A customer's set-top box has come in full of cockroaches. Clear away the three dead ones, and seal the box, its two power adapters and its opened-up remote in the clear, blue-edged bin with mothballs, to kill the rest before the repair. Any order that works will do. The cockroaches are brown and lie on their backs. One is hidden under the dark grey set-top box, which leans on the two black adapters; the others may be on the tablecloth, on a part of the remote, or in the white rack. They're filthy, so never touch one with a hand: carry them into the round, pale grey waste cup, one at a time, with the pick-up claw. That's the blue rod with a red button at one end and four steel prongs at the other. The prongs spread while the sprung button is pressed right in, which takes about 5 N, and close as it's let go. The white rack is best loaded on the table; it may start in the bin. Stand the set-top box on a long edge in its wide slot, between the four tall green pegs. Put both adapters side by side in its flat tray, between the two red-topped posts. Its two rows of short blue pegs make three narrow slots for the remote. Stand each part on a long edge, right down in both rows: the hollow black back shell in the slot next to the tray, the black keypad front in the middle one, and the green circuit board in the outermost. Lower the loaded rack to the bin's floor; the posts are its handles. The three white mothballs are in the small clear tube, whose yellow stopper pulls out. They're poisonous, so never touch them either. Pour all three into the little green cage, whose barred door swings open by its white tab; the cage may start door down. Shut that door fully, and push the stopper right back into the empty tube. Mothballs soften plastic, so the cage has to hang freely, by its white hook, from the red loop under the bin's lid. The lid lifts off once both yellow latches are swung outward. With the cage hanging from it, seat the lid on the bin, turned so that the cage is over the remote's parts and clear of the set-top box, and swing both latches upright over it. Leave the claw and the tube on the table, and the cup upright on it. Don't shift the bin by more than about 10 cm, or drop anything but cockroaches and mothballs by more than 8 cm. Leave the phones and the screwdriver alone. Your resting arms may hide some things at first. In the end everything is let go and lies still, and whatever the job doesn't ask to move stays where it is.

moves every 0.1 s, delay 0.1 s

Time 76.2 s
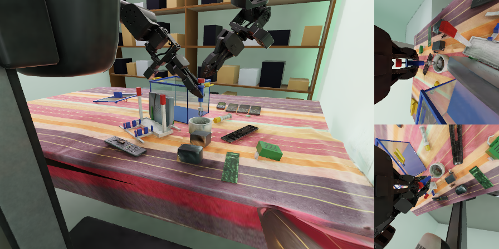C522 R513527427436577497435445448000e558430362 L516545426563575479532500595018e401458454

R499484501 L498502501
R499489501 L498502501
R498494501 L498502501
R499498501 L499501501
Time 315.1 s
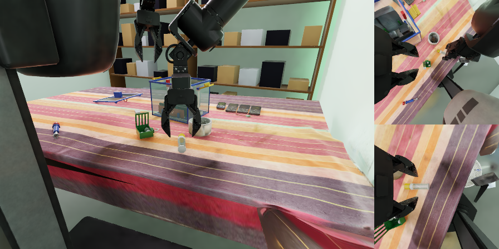C522 R496573395500600497400500495073e549441389 L466516435502594465406490467040e382430458

R500497500
hold
hold
L501504500498500498500e496505501
L501514500494499495500e490518504
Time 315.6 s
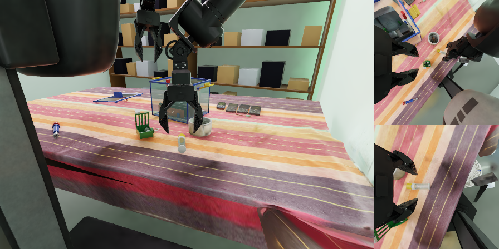C522 R495571396500600497400499494080e549439389 L466516435503593464406490467040e381432458

L500528502489498492500e481536507
L494543502484496491500e473551506
L487555500482494490500e467559501
L477562496482493490500e462560495
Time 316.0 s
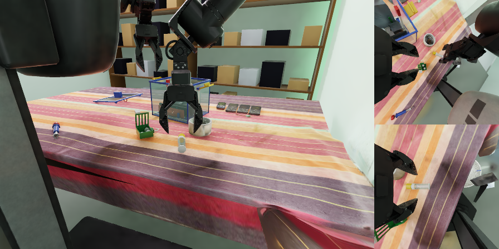C522 R496571395500600497400500494080e549439389 L466527435516585450406498466040e373445459

L469562490483492492500e461557489
L464558487485492494500e464549485
L467546485488494496500e471536485
L476530489493496499500e482522489
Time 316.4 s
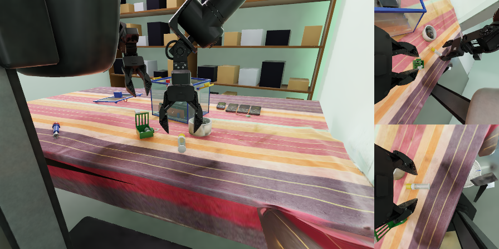C522 R496571395500600497400500495080e549439388 L456549431531570436410502457040e360465456

L489513495497498500500e492509495
L498503499
hold
hold
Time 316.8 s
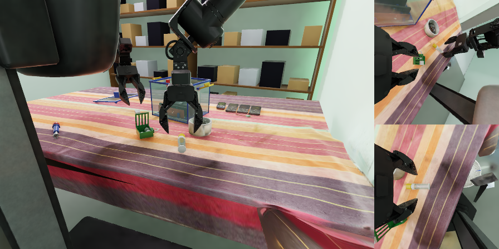C522 R496571395500600497400500495080e549439388 L451554429534567434411500455040e356470453

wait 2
L502505495
L504509491
L504511488501501500500
L504511488
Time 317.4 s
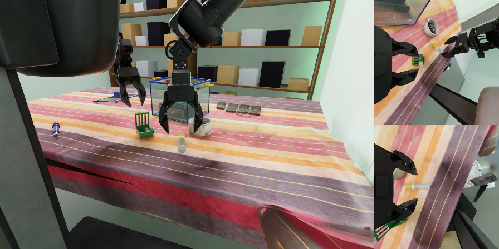C522 R496572395500600497400500495080e549439388 L453556428534567434411501455040e357471453

L504510487
L502507491
L501506493
L501506494
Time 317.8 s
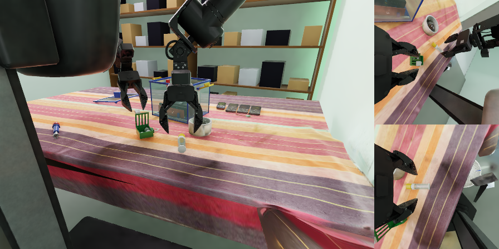C522 R496572395500600497400500495080e549439388 L454559425534567434411501455040e358472453

L500505495500501501495
L499502497500501501495
L499501499500501501492
L499501499500500501492
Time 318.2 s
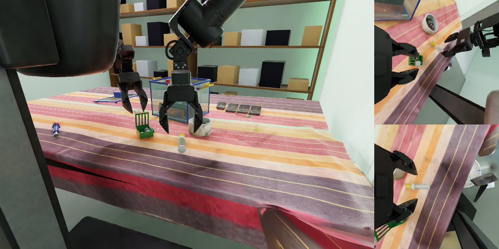C522 R496572395500600497400500495080e549439388 L455560423533567434410501456035e359473453

L500501500500500501492
L500500500500500500492
L499500499500501500492
L499501500500501500492
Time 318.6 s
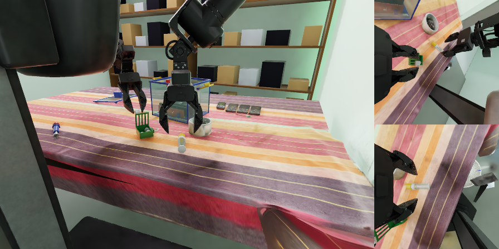C522 R496572395500600497400500495080e549439388 L455560423533567434410500455026e359473453

L499501500500500500492
L499501499501500500492
L499501499500500501492
L498501500500500501492
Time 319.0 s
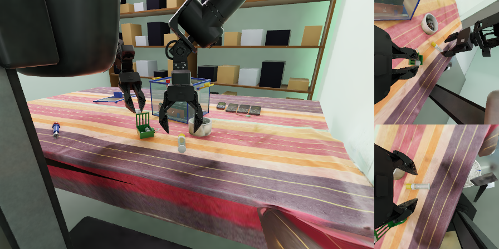C522 R496572395500600497400500495080e549439388 L455560423533567434410501456018e359473453

L499501500500500500495
L499501500500500500495
L500501498504500502506
L500502497507500504500
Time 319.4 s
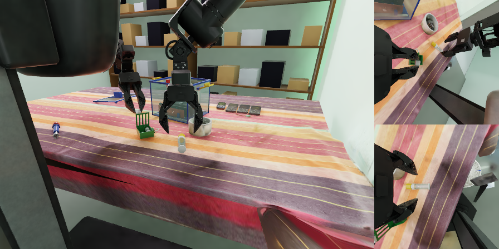C522 R496572395500600497400500495080e549439388 L455560423533568435411501455018e360473453

L500502496508501504500
L500502495508501504500
L501503493510501505500
L501504492513501507500
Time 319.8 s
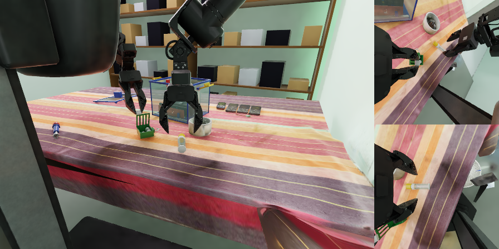C522 R496572395500600497400500495080e549439388 L456560422529576443411501455018e361469455

L502504491514501507500
L501504491514501507500
L501505492514501507500
L501505492514502507500
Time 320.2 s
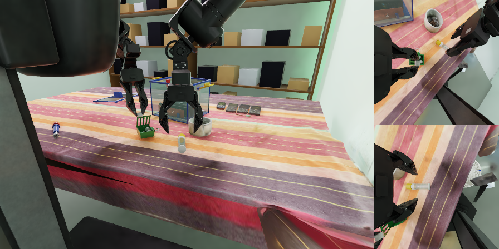C522 R496572395500600497400500495080e549439388 L457562419522588459411501455018e368465457

L501505492514502507500
L502506492514501507500
L503508490512501506500
L503509488510501505500
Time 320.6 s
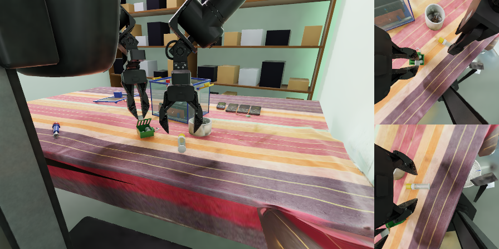C522 R496572395500600497400500495080e549439388 L458564417512597477411501455018e381464458

L502508489507501504500
L502509490503501502500
L503512491
L501511494e501515495
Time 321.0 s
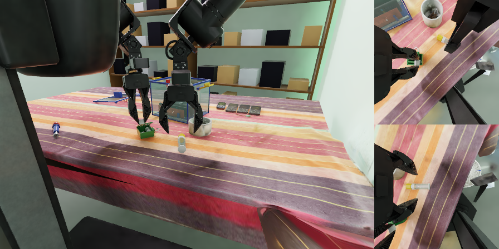C522 R496572395500600497400500495080e549439388 L460567413508598485410501456018e391466455

L500512495e499516495
L500513495
L500512496
L499509498
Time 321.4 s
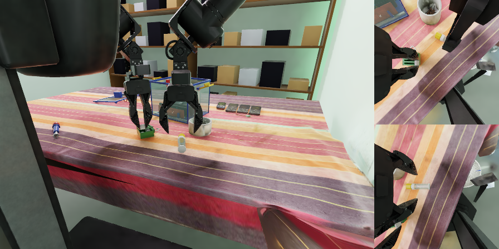C522 R496572395500600497400500495080e549439388 L461572412508599485410501456018e392471454

L499506499
L499505499
L499505499e496509498
L499506499e495510497
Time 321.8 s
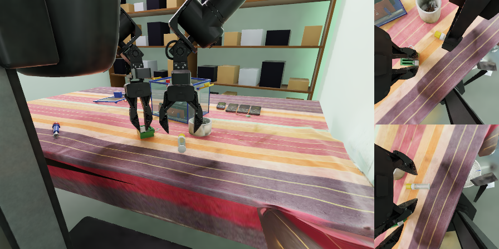C522 R496572395500600497400500495080e549439388 L461574411508599485410501456018e392473453

L498505499
L498503500
L498502500
L498502500500500500516
